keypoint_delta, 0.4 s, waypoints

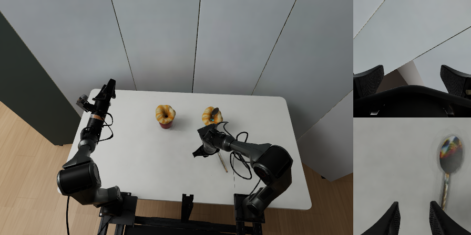R 144 961 384, 8 99 14, 92 -12 36, 31. L -290 676 564, 24 -28 93, -53 76 37, 99. Camera 1054, -1 86 52, 100 1 0

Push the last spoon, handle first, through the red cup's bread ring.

R573536536480496488474508481 L500500500498503501502496498
